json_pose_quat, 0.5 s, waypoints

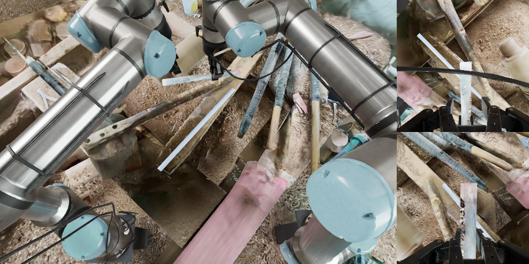R 501 -4 311, 0 -1 -100, -99 -15 0, 29. L 483 118 386, 4 -27 -96, 99 16 -1, 52. Camera -17 48 968, 42 1 -91, -2 -100 -2
{"right": {"position": [0.501, -0.004, 0.311], "rotation": [0.001, 0.759, -0.651, 0.003], "gripper": 0.029}, "left": {"position": [0.483, 0.118, 0.386], "rotation": [0.105, 0.641, 0.754, -0.093], "gripper": 0.052}}

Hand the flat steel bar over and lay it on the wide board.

{"right": {"position": [0.499, -0.002, 0.312], "rotation": [0.001, 0.761, -0.648, 0.003], "gripper": 0.000}, "left": {"position": [0.488, 0.090, 0.308], "rotation": [0.115, 0.641, 0.753, -0.097]}}
